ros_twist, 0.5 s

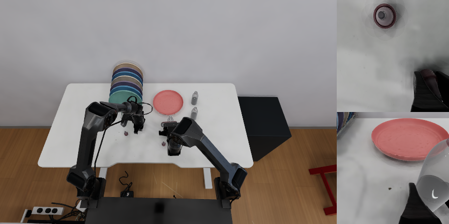R 360 -54 35, 89 7 -46, 8 -100 1, 38. L 352 129 14, -1 0 -100, 98 -18 -1, 21. Camera -152 -47 1011, 53 1 -85, 0 -100 -1

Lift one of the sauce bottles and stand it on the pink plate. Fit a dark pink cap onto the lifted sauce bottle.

right_twist: {linear: {x: -0.009, y: 0.011, z: 0.077}, angular: {x: 0.00, y: 0.01, z: 0.06}}
right_gripper: {position: 0.000}
left_twist: {linear: {x: -0.004, y: -0.022, z: 0.132}, angular: {x: -0.03, y: -0.05, z: -0.02}}
left_gripper: {position: 0.000}
